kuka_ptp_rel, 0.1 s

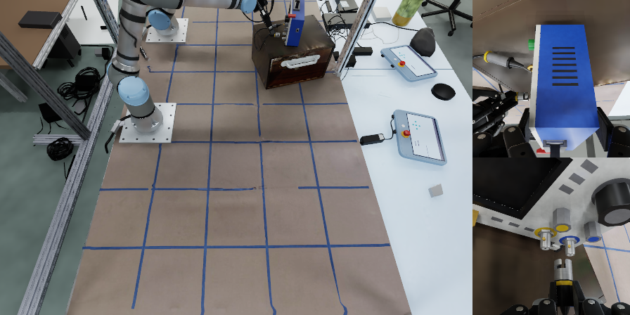R joints 125 -61 81 -121 -137 27, 615 -20 259, 50 -53 -68, -11 -82 56, 19. L joints -85 -129 -44 -111 45 -71, 738 119 344, -10 -70 -71, 99 -14 0, 63. Camera 436 -1136 1006, 0 49 -87, 100 -1 0

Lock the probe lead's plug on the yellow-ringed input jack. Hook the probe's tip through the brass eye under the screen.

R: PTP_REL {A1 0.19, A2 0.31, A3 -0.20, A4 0.18, A5 -0.58, A6 0.07}
R: GRIP(0.3)
L: GRIP(22.6)
